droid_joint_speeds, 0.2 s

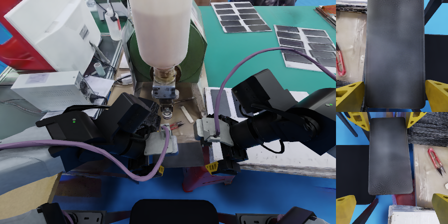R joints 32 74 62 -58 -29 -54, 191 -98 180, 0 57 -82, 100 2 2, 91. L joints -46 79 55 -39 21 34, 182 35 139, 4 -56 -83, -100 -8 0, 71. Camera 58 5 561, 54 2 -84, 2 -100 -1

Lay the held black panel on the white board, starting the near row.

[0.00, 0.00, 0.00, 0.01, 0.01, 0.00, 0.03, 0.00, 0.00, 0.01, 0.01, 0.01, -0.02, 0.32]
